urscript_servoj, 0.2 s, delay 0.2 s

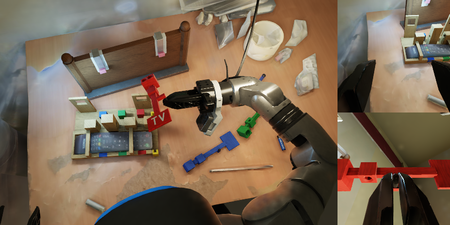R joints -29 -60 17 2 -99 -28 -60, 273 -94 204, 24 97 3, -80 18 57, 5. L joints 42 43 58 -39 -57 28 -37, 192 251 174, 85 -40 -34, -42 -91 1, 63. Camera 90 -14 687, 32 -14 -94, -40 -92 0
servoj([-0.4979, -1.0458, 0.2914, 0.0393, -1.7258, -0.4920, -1.0481]) # right
rq_move(238) # right
servoj([0.7347, 0.7504, 1.0080, -0.6772, -0.9941, 0.4843, -0.6522]) # left
rq_move(58) # left

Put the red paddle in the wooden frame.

servoj([-0.5067, -1.2521, 0.3202, -0.2337, -1.7430, -0.4286, -0.7740]) # right
rq_move(255) # right
servoj([0.7106, 0.7992, 0.9933, -0.6950, -1.0574, 0.5417, -0.5906]) # left
rq_move(59) # left
